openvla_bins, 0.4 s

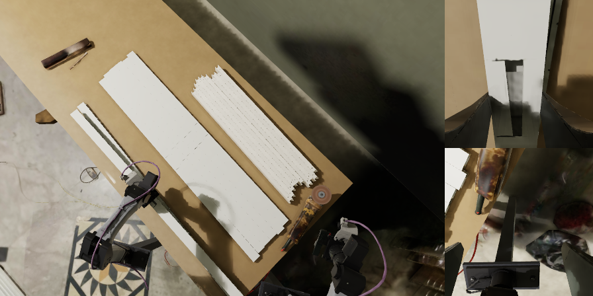R 396 369 1094, 12 -20 97, 96 27 -7, 87. L -341 234 1374, -22 7 97, 72 -66 21, 41. Camera 1456, -1 -22 -97

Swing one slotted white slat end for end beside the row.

128 128 128 128 128 128 255 128 128 127 127 128 129 0
